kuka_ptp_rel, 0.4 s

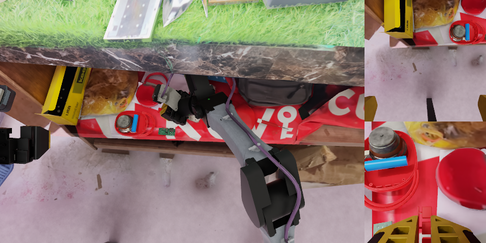R joints 27 138 108 -27 -38 -42, 466 66 55, 12 74 -66, 99 -16 0, 7. L joints 12 78 99 -84 7 10, 276 320 306, 45 -2 -89, 0 -100 3, 93. Camera 155 -20 760, 37 3 -93, 8 -100 0

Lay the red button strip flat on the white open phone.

R: PTP_REL {A1 -3.81, A2 -2.44, A3 -3.13, A4 3.67, A5 3.04, A6 5.62}
R: GRIP(0.7)
